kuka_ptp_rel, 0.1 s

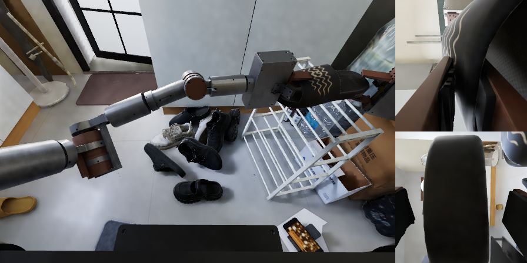R joints -97 51 139 -96 126 90 29, 575 -452 638, 38 92 0, 0 0 -100, 65. L joints -138 -106 146 -66 121 -17 -64, 556 -272 674, 18 -98 -5, -1 4 -100, 12. Torso joints 54. Base. Camera 153 -1 990, 59 1 -81, 0 -100 0

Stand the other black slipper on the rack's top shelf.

R: PTP_REL {A1 0.05, A2 0.02, A3 0.00, A4 0.00, A5 -0.04, A6 -0.04, A7 0.00}
R: GRIP(66.1)
L: GRIP(0.0)
